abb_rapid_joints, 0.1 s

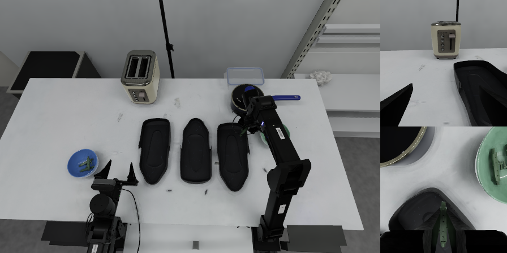R joints 10 116 111 -76 5 50, 424 -248 84, 12 -4 -99, -65 -75 -5, 9. L joints -1 2 -1 -2 1 0, 244 290 115, 99 -5 -11, -5 -100 1, 88. Camera 22 -22 914, 44 3 -90, 1 -100 -3
T_ROB_R: MoveAbsJ [9.6,116.1,111.3,-75.6,5.2,50.2], vmax, fine, tool0;
T_ROB_R: g_MoveTo 9.1;
T_ROB_L: MoveAbsJ [-1.0,1.6,-1.4,-2.0,0.5,-0.4], vmax, fine, tool0;
T_ROB_L: g_MoveTo 87.8;

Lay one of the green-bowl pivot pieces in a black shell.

T_ROB_R: MoveAbsJ [15.4,116.7,107.0,-67.2,2.9,35.2], vmax, fine, tool0;
T_ROB_R: g_MoveTo 0.0;
